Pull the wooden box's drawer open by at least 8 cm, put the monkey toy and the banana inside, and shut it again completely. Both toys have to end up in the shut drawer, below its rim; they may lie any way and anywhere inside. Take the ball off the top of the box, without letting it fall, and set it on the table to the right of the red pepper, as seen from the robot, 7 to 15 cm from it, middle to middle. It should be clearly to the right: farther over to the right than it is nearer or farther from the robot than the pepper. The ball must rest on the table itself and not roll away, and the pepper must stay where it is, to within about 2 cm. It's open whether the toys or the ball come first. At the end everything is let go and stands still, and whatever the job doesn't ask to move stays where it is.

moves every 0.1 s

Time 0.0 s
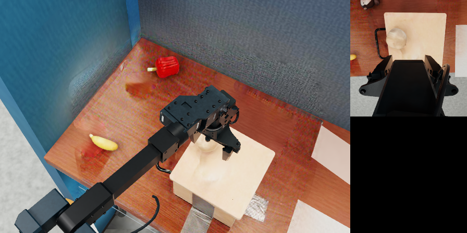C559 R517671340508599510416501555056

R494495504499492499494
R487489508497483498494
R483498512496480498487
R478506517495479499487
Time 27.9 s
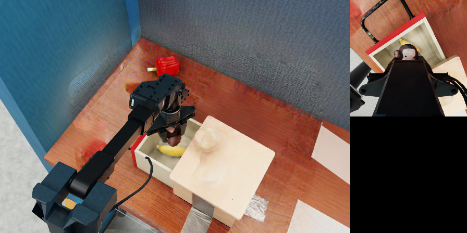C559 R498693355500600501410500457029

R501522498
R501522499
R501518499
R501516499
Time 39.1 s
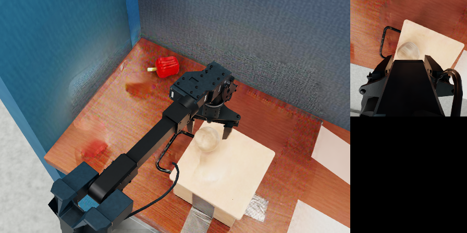C559 R516678350499600500402499521056

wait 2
R499510501500499500500
R498521502
R498525500
R498526499
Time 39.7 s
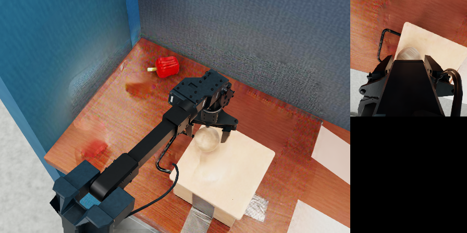C559 R516684351500600501402500521056

R499520499
R498515498
R499508499500499501494
R500503499500500501494
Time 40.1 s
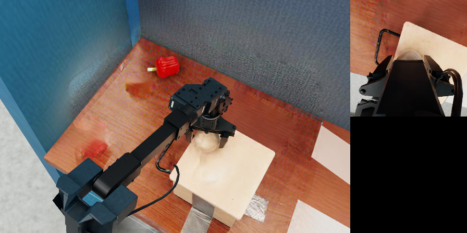C559 R515689351500600501402500520052

R500501499500500501487
R500501499500500500487
R500501499500500500487
R500501499499500500494
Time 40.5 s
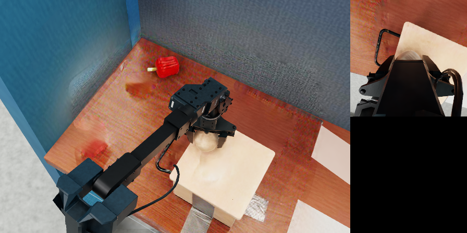C559 R515689351500600501402500520048

R500500500500500500494
R499487499500500500494
R500472500500500500504
R500479500
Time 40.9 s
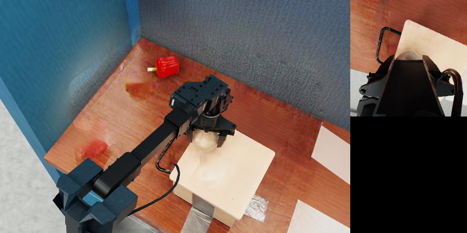C559 R515686351499600500402499520048

R501487502
R500494500
R500496500
R500496500
R500496500
R501496500
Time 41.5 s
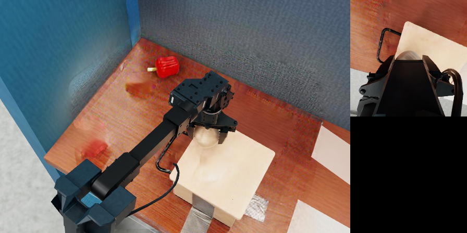C559 R515685351499600500402499520048

R500497500
hold
hold
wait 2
R500499514503501499500
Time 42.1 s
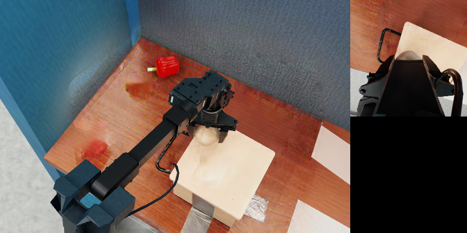C559 R516684352500600501402500520048

R501499527506501497500
R499504536506500497500
R496511539504499499500
R496514541503499500500
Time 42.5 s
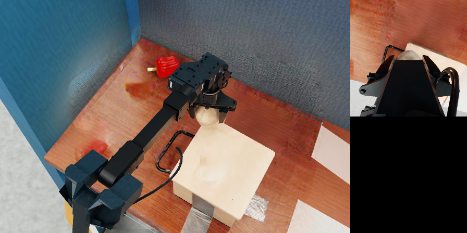C559 R516683363504600507402502521048

R497511528
R496513527502499500500
R497515532504500500500
R497517539505500499500
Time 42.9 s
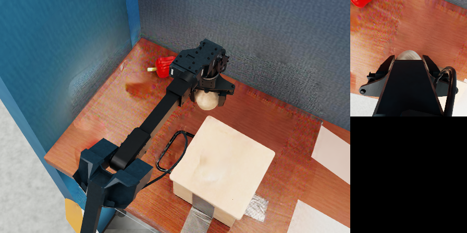C559 R517686374505599511402503521048

R496515526
R497518525502499499500
R499521530503500498500
R500522533504500498500
